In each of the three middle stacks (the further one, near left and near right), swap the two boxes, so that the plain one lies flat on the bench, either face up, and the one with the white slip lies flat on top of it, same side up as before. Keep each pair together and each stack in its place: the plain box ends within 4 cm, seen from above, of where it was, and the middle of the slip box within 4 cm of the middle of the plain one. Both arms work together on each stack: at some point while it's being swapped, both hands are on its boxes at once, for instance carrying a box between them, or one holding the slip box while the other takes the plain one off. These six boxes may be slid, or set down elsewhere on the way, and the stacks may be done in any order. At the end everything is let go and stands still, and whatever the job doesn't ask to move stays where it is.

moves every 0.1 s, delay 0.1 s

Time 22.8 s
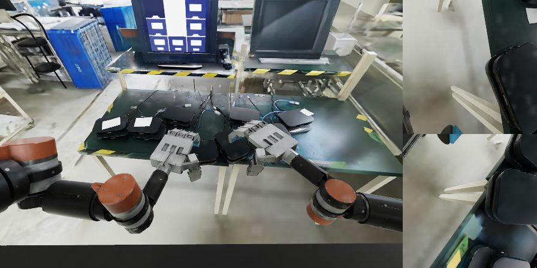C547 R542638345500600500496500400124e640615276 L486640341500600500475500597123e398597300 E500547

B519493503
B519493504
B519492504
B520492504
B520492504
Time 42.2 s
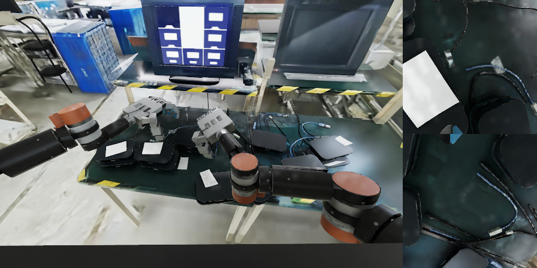C547 R510638365535593495477504403124e585599294 L454638387500600500504500600122e363584304 E500547

B514515500
B514516500
B514516500
B514516500
B514516500
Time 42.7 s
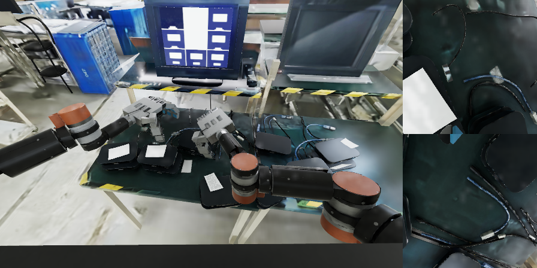C547 R510638365535593495477504403124e585599294 L454638387500600500504500600122e363584304 E500547

B514515500
B514515500
B514515500
B513515500
B513516500
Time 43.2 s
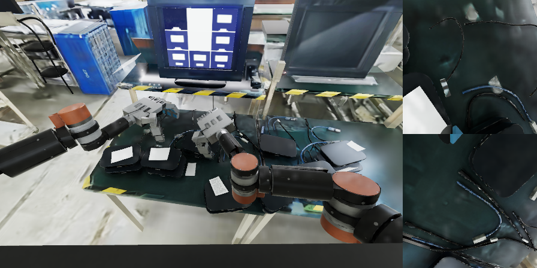C547 R510638365535593495477504403124e585599294 L454638387500600500504500600122e363584304 E500547

B514516500
B514516500
B514515500
B514515500
B514515500
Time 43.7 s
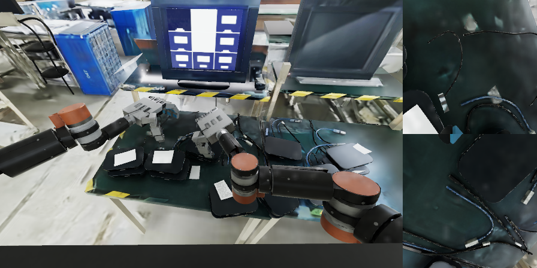C547 R510638365535593495477504403124e585599294 L454638387500600500504500600122e363584304 E500547

B514515500
B514516500
B514516500
B514516500
B511512500
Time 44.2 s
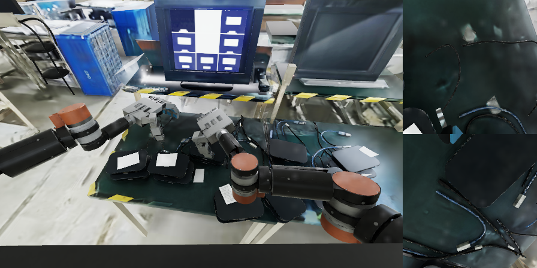C547 R510638365535593495477504403124e585599294 L454638387500600500504500600122e363584304 E500547

B508508500
B505504500
hold
hold
hold
